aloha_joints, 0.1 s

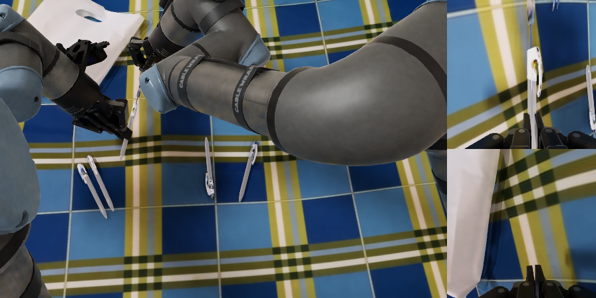R joints -56 -133 -84 -31 110 51, 684 101 40, 11 49 -87, -20 -84 -50, 6. L joints -79 -112 -109 -62 63 26, 537 142 40, -11 -49 -87, -20 -84 50, 8. Camera 2 -2 844, 51 -5 -86, -9 -100 1
[-1.387, -1.957, -1.903, -1.079, 1.098, 0.457, 0.09, -0.982, -2.316, -1.461, -0.535, 1.926, 0.885, 0.06]

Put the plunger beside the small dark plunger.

[-1.369, -1.909, -1.973, -1.065, 1.103, 0.477, 0.00, -1.008, -2.355, -1.385, -0.581, 1.936, 0.859, 0.00]
